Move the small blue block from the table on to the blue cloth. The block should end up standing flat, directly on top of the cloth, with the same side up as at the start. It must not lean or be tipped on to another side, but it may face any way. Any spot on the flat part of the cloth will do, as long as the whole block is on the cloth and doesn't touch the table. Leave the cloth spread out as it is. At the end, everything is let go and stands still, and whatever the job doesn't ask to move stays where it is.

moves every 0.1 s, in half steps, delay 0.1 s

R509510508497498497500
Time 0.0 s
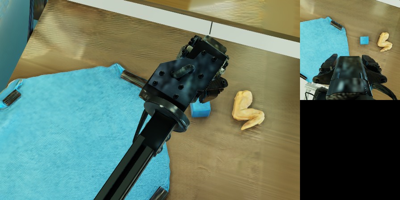C566 R511640317488597522401490493051

R514524511490498498500
R526542522486498497500
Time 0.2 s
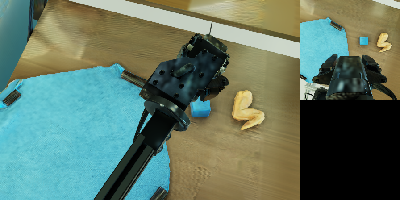C566 R513640319490597522401491493051

R533560528482496496500
R531568529482496496500
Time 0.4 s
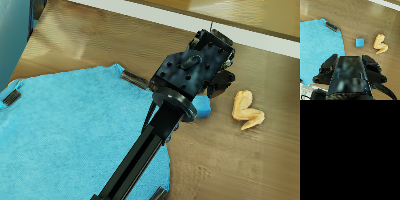C566 R517645322492598518400493494051

R524566523484496497500
R517556518486496497500
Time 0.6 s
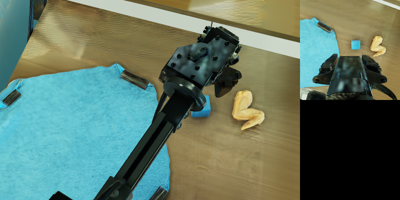C566 R519651324493599512400494493051

R508538510490496500500
R505532505492496498500
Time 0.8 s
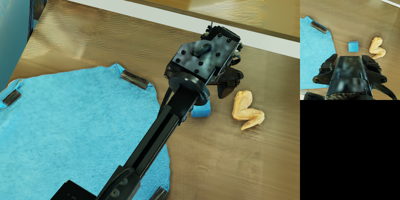C566 R520655325493599509400494493051

R503532505492496498500
R503534505492496498500
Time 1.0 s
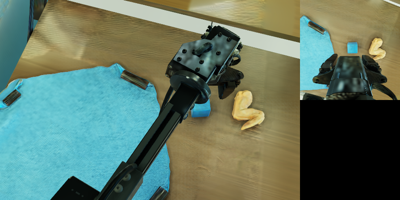C566 R521657325494600508400495492051

R503532505492498498500
R503524503492498498500
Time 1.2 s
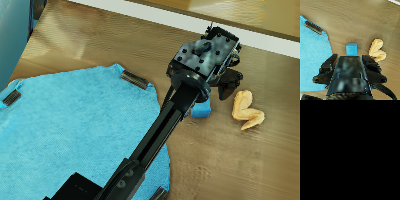C566 R521660326495600505400495492051

R500522502494496499500
R498522502494496499500
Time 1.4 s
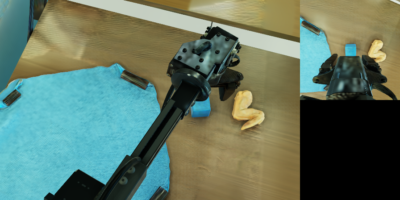C566 R522661326496600505400496492051

R500524500492498498500
R498526500492498498500
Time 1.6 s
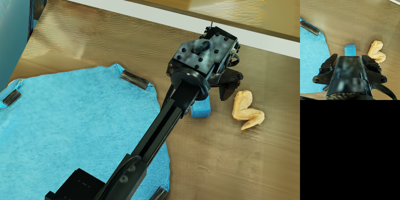C566 R522662326497600503400497491051

R498520498494498499500
R498510500
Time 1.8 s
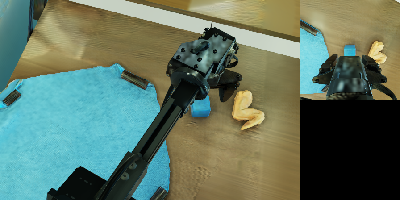C566 R522663327498600502400498490051

R498508500
R497510497
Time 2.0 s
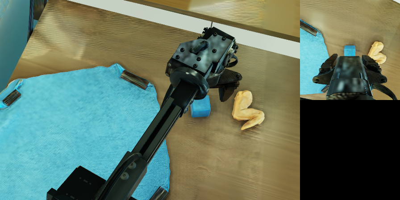C566 R522663327498600502401498490051

R497510497
R498510498
R498506498
R500504498
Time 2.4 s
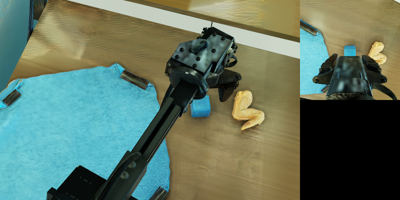C566 R522664327498600502401498490051

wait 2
R498512500
R500522500
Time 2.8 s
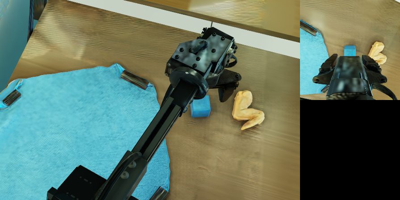C566 R522664327498600502401498490051

R498530498
R498532498
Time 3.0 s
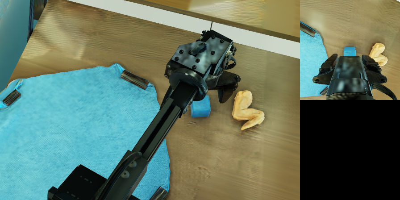C566 R522667327498600502401498490051

R498526498
R498520498
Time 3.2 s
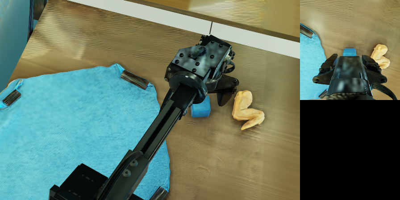C566 R522670327498600502401498490051

R498518498
R498518498
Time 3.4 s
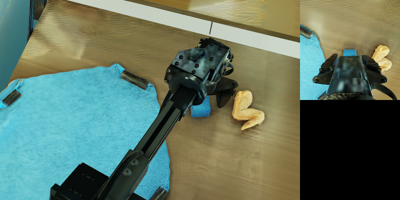C566 R522671327498600502401498490051

R498518498
R500512498
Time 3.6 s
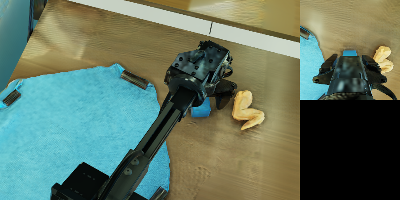C566 R522673327498600502401498490051

R500510498
R498510500
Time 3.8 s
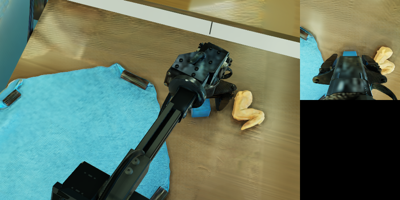C566 R522674327498600502401498490051

R498508498500500502460
R498504498500500502460
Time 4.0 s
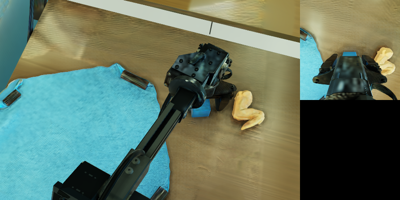C566 R522675327498600502401498490038

R498502500500500502463
R500500500500500500472
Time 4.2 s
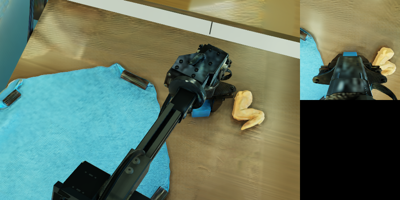C566 R522675327498600502401498490030

R500502500500500500471
R500502498500500502472
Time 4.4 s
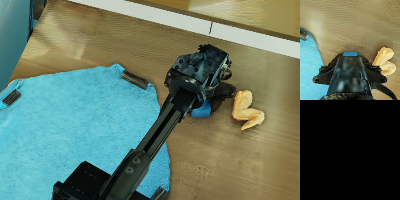C566 R522675327498600502401498490030

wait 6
R500484500
R498468500
R482450496
R469434493
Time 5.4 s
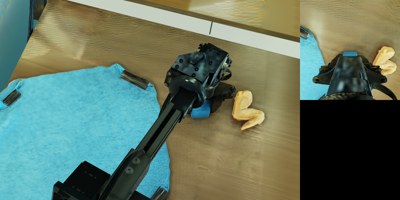C566 R521673326497600499401496490030

R447442491
R432458485
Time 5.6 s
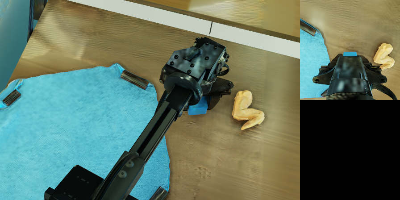C566 R517667325497600501401498489030

R430472485
R429476487
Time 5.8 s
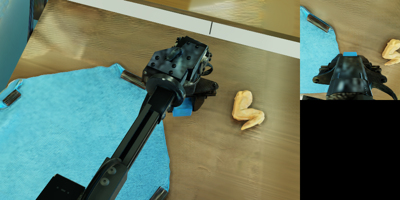C566 R509666323496600498401496489030

R427482486
R427486486
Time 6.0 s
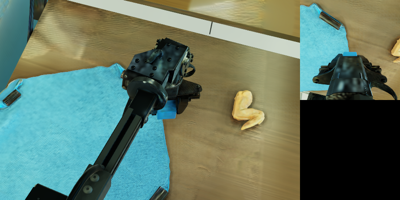C566 R503665321496600498401496490030

R427490486
R425492486
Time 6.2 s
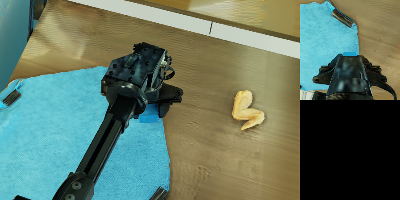C566 R496665319496600499401496490030

R429494487
R435506488
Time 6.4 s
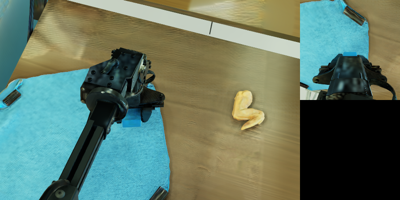C566 R489665318496600498401496490030

R447514491
R455514490
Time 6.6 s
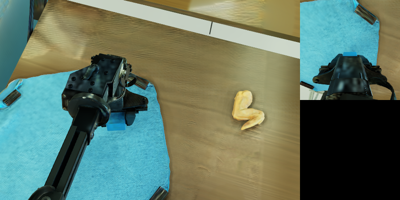C566 R484667316496600499401496489030

R470506496
R482510498
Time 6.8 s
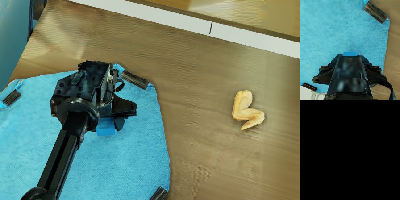C566 R481669316496600498401496489030

R490514500
R492514500
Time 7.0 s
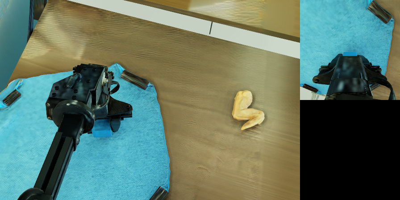C566 R480670316497600500401497489030

R494514501
R494512501
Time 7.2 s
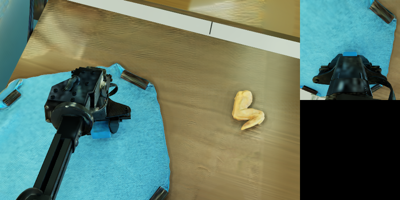C566 R480671316497600501401497488030

R496508501
R496508501
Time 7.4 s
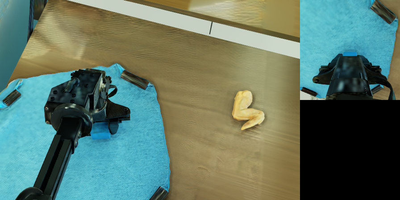C566 R479672316497600501401497488030

R498512502
R498512502
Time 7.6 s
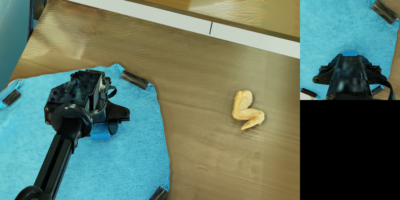C566 R479673316497600501401497488030

R498508502
hold
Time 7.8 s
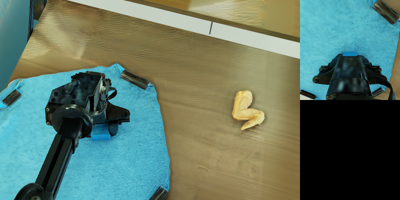C566 R479674316497600501401497488030

hold
hold
R498500502502502498522
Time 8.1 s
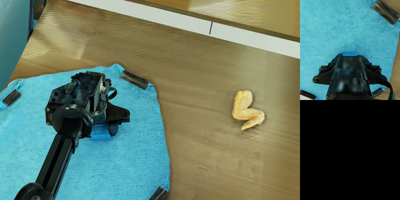C566 R479674316497600501401497489030

R498500500500502498522
R498500500500500500519
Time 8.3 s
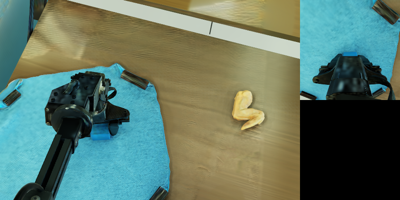C566 R479675316497600501401497490048

hold
hold
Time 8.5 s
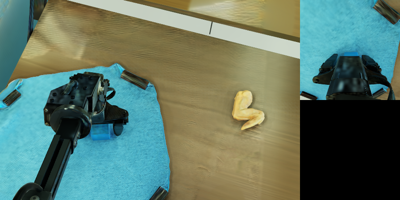C566 R479675316497600501401497490051

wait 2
R500484500
R500468500
R502446502
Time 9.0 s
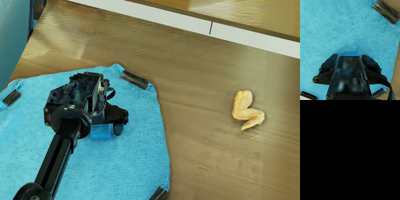C566 R479674315497600500401497490051

R502428502
R501432504
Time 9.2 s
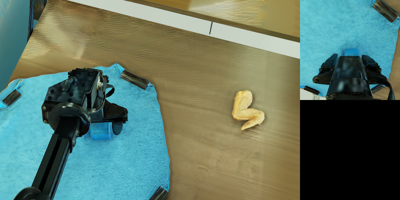C566 R479668315497600499401497489051

R502444502
R502468500
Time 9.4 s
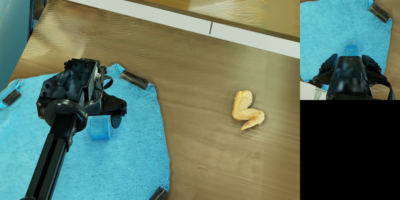C566 R479663315497600500401497489051

R502486500
R502494500
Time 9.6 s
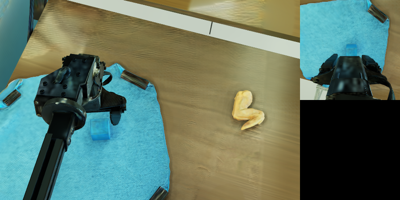C566 R479662316497600501401497489051

R502494500
R502494498
R502494500
R502496500
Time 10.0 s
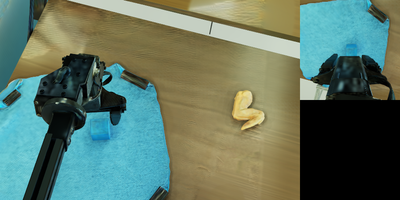C566 R479661316497600501401497489051

R502496500
hold
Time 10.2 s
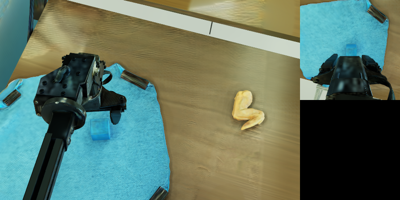C566 R479661316497600501401497489051

hold
hold
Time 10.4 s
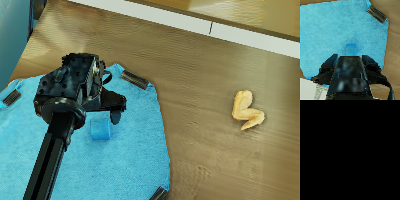C566 R479661316497600501401497489051

hold
hold
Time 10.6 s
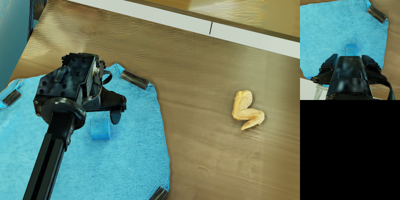C566 R479661316497600501401497489051

hold
hold
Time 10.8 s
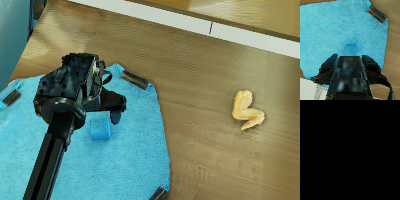C566 R479661316497600501401497489051

hold
hold
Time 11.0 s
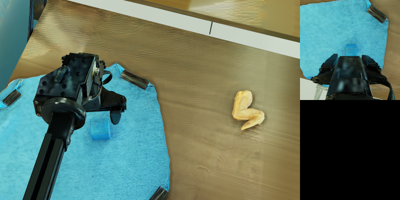C566 R479661316497600501401497489051

hold
hold
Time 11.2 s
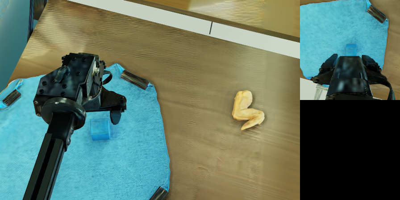C566 R479661316497600501401497489051

hold
hold
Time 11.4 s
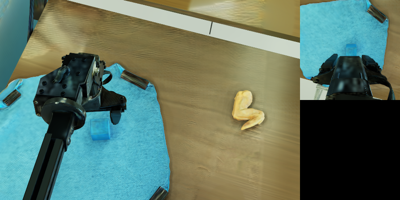C566 R479661316497600501401497489051

done
